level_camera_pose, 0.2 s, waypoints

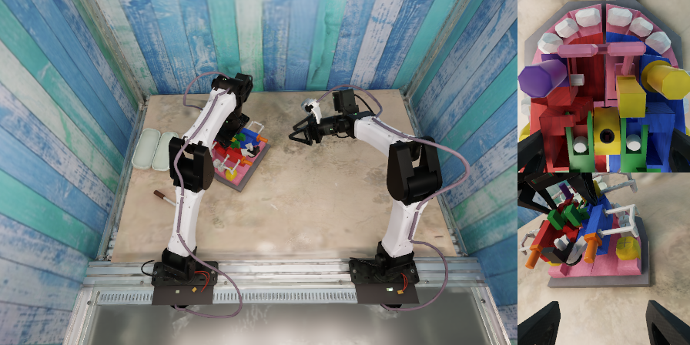R 105 768 602, -89 43 14, 31 38 87, 59. L -114 794 603, -14 99 9, 50 -1 86, 81. Camera 924, -2 86 50, 100 2 0
R526692400411543514531538587059 L471698401486599509550499586081

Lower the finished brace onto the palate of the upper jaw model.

R526692400411543514532538587060 L471701402486599509551499586070
